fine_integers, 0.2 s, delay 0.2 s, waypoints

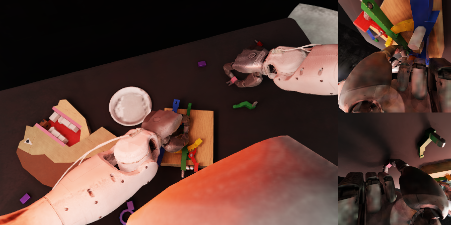R 504 -298 13, 8 8 -99, -99 -13 -9, 11, tips -47 -84 193, -46 -104 195, -28 -77 96, -8 -81 89, 9 -88 81. L 377 -72 63, -14 -48 -86, 96 -29 0, 0, tips -44 90 186, -45 96 188, -29 79 95, -10 81 92, 9 87 82. Camera 186 62 801, 34 -14 -93, -37 -93 0
50435,-29781,1336,-22799,19971,-48,1072,-4703,-8377,19253,-4648,-10362,19466,-2813,-7675,9620,-800,-8122,8944,946,-8847,8069,37726,-7217,6287,22193,16497,-5984,0,-4445,9028,18606,-4547,9612,18787,-2872,7871,9535,-970,8081,9161,877,8747,8155

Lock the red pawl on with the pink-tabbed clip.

50456,-29773,1163,-22861,19925,8,0,-4703,-8377,19253,-4648,-10362,19466,-2805,-7664,9631,-798,-8120,8946,946,-8848,8069,37724,-7219,6290,22321,16397,-6028,0,-4459,9008,18622,-4538,9588,18772,-2875,7875,9530,-970,8081,9161,876,8748,8155
